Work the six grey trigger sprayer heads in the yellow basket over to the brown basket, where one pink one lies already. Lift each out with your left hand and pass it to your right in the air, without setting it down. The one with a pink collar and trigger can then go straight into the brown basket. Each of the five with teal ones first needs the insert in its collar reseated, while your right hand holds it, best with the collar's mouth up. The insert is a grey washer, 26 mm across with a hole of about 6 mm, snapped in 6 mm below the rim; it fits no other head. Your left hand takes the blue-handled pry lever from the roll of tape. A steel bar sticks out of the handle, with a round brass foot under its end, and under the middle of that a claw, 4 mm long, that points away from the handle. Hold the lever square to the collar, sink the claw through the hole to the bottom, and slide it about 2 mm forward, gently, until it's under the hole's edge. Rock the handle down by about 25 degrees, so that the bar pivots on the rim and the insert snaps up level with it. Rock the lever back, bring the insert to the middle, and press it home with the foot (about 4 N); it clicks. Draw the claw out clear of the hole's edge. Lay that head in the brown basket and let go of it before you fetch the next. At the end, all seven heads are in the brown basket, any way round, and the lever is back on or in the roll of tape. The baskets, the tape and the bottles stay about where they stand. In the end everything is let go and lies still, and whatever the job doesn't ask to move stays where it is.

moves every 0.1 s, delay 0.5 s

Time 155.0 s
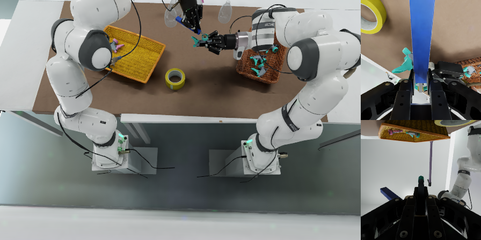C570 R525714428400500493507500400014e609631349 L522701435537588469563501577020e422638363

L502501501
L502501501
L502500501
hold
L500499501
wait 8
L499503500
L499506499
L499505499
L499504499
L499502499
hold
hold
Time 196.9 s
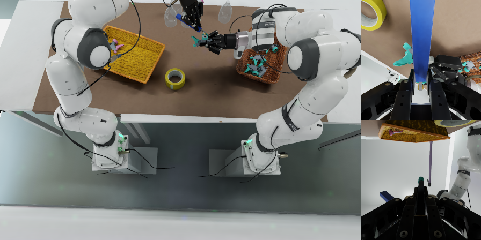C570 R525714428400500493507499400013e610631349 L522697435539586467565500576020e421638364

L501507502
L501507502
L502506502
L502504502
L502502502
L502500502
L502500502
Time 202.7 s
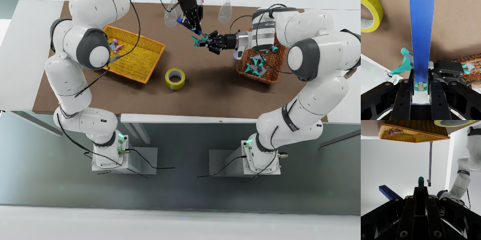C570 R525714428400501493507500400013e610631349 L522702435540586468564499577020e420638364

L502499498
hold
hold
hold
hold
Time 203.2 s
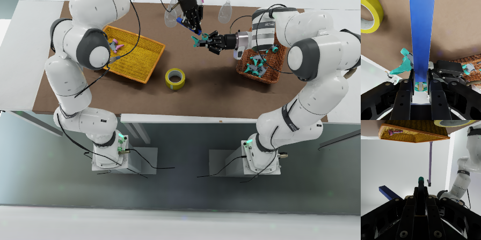C570 R525714428400501493507500400013e610631349 L522702435539587469564499577020e420638363

L501500499498500499490
L501501499497500498490
L501502499496500496490
L501503499494500494490
L501504499492500491490
L501505499491500489490
L501505500490501487490
L502504500491502486490
L502504501491502486490
L502504500491502486490
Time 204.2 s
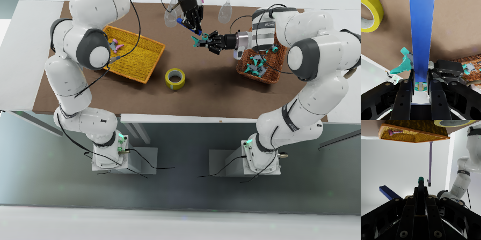C570 R525714428400501493507500400013e610631349 L523702434540586468563499577020e420638364

L502503500491502486490
L502503500491503486490
L502502500490503485490
L501502500490503485490
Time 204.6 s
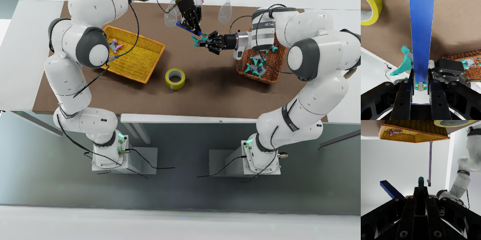C570 R525714428400501493507500400013e610631349 L522703434547580462562501578020e419638365

L501502500490503486490
L501502500491503487490
L501501499493503488490
L501500499495503490490
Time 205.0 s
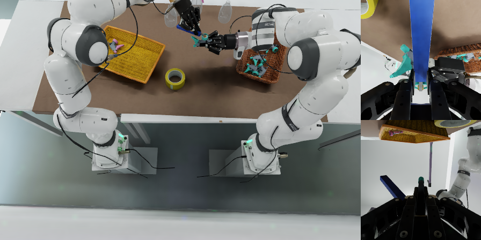C570 R525715428400501493507499400013e610631349 L522704435554573457562501579020e417639367

L501499499496503491490
L501499499497503493490
L501499499497503493490
L501499499497503493490
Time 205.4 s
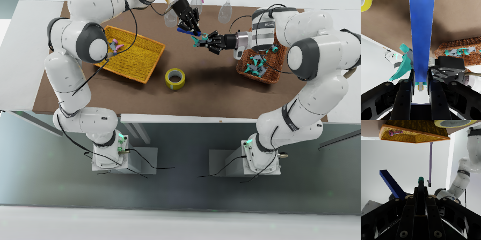C570 R525715428400501493507499400013e610631349 L522705435560564452562501579020e416640369

L501499499497502494490
L500499500498501496490
hold
hold
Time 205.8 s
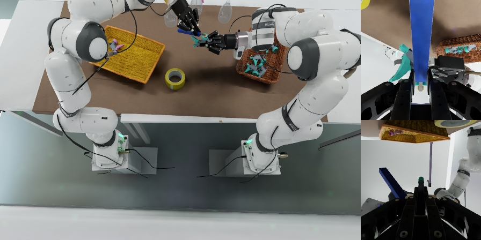C570 R525714428400501493507500400013e610631349 L522705435561562451562501578020e415641371

L501498500
L501498500
L501498500
hold
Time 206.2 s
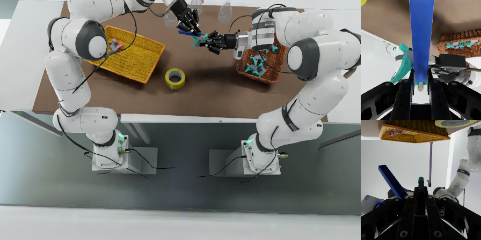C570 R525714428400501493507500400013e610631349 L522705435564557448563500577020e415642372

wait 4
L499500502
L499501503501500502490
L499501503
L499502503
L498503502
L498503502
L497503502502500505490
L497502503505500508490
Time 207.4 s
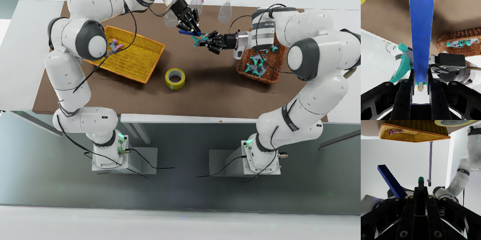C570 R525714428400500493507499400013e610631349 L522705435564557448564499577020e414642372

L496500503508500512490
L496498503510499515490
L496496503512498517490
L496496503513498517490
L496496503514497517490
L495498503514497517490
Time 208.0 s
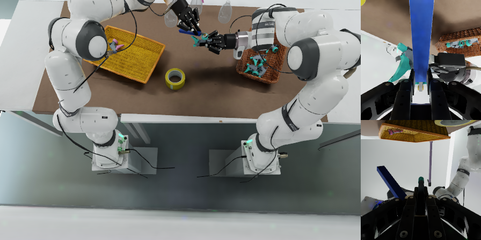C570 R525714428400500493507499400013e610631349 L523704435562559448564499576020e415642372

L495499503513498517490
L495500503512498516490
L496502502510498513490
L496504502509498511490
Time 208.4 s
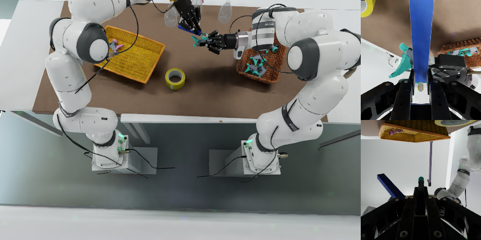C570 R525714428400500493507499400013e610631349 L523703435553572455565499576020e417640369

L496505502506498509490
L496506502505498507490
L496507502504498505490
L496507502503498504490
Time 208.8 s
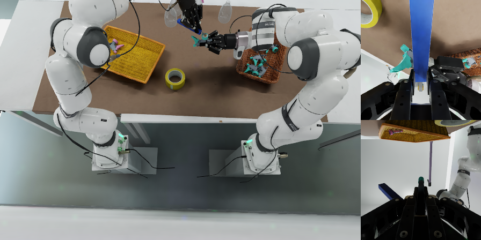C570 R525714428400500493507499400013e610631349 L523701435543583464565499576020e420638365

L496507502503498504490
L496507502503498504490
L497505502502498503490
L499501501
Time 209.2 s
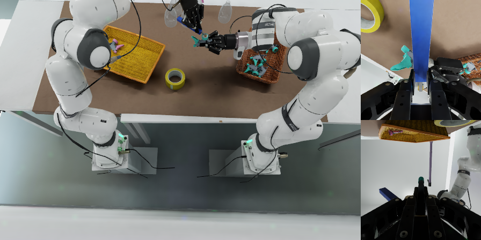C570 R525714428400500493507499400013e610631349 L523700435538587469565499576020e421638364

L498499502
L498499502
L498499502
L498499502
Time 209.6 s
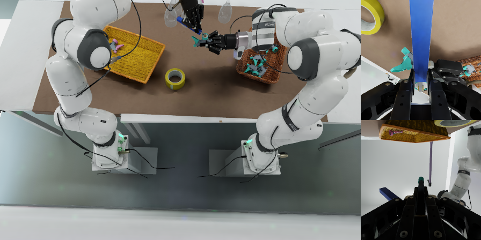C570 R525714428400500493507499400013e610631349 L523701435536588470565499576020e421638364

L498499502
L498499501
hold
hold
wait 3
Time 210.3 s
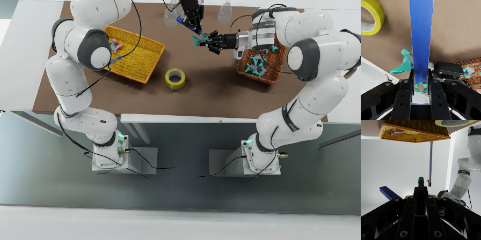C570 R525714428400501493507500400013e610631349 L522701435536589471564500577020e421638363

hold
hold
hold
hold
L500497501
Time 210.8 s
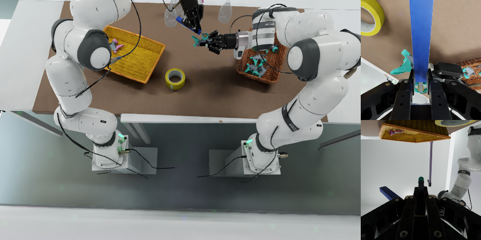C570 R525714428400501493507500400013e610631349 L522701435536589471564499577020e421637363

L500494501499501499490
L500494501
L500494501
L500495501
L500496501
L500496500
L500498500
hold
L502500500
L503501500
L503501500
